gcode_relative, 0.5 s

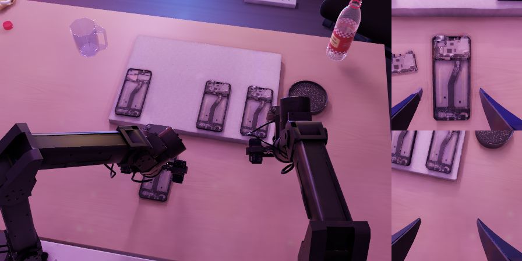R 328 -242 129, 39 8 -92, 18 -98 -1, 86. L 282 54 42, 39 0 -92, -2 -100 -1, 87. Camera -227 -137 1066, 53 9 -84, 17 -99 0

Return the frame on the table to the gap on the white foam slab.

T1 G91 G1 X0.0 Y0.0 Z0.0 A0.0 B0.0 C0.0 S87.5
T2 G91 G1 X7.1 Y-1.3 Z-17.1 A0.1 B0.0 C0.0 S87.8
